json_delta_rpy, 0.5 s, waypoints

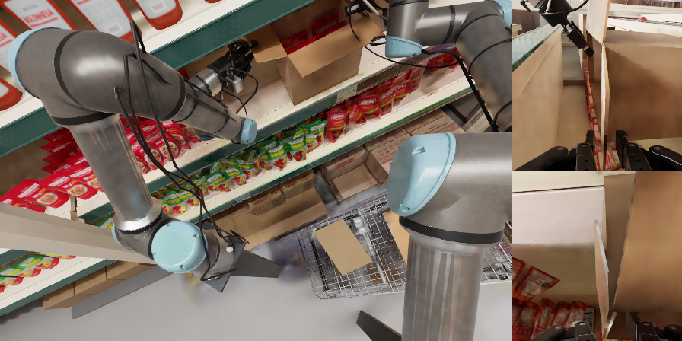R 860 211 233, 55 52 -66, -71 70 -4, 39. L 612 449 249, 96 -25 -15, -14 5 -99, 27. Camera 79 26 771, 27 37 -89, 45 -86 -23

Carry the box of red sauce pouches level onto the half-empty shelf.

{"right": {"position": {"x": -14.4, "y": -20.5, "z": 24.3}, "rotation": {"roll": 0.1, "pitch": -0.3, "yaw": -0.2}}, "left": {"position": {"x": -36.9, "y": 0.7, "z": 5.4}, "rotation": {"roll": 0.1, "pitch": -0.1, "yaw": -0.1}, "grip": 0.32}}
